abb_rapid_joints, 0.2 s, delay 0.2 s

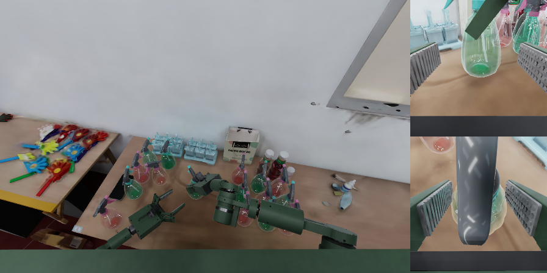R joints 129 -104 13 56 11 -50 -139, 546 51 136, 48 38 -79, 62 -78 1, 61. L joints -71 -77 132 -77 7 -24 -2, 471 125 131, 67 -71 -19, -73 -69 0, 82. Torso joints 368. Base. Camera 111 0 926, 69 0 -73, 0 -100 0
T_ROB_R: MoveAbsJ [129.0,-104.2,12.8,56.3,11.2,-50.5,-139.4], vmax, fine, tool0;
T_ROB_R: g_MoveTo 60.9;
T_ROB_L: MoveAbsJ [-70.8,-77.4,131.5,-77.2,6.9,-24.3,-1.7], vmax, fine, tool0;
T_ROB_L: g_MoveTo 82.0;
Set_torso [367.9];
Set_base [0.0,0.0,0.0];

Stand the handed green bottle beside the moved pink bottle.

T_ROB_R: MoveAbsJ [129.8,-104.5,10.9,56.6,16.3,-48.1,-146.0], vmax, fine, tool0;
T_ROB_R: g_MoveTo 53.9;
T_ROB_L: g_MoveTo 85.2;
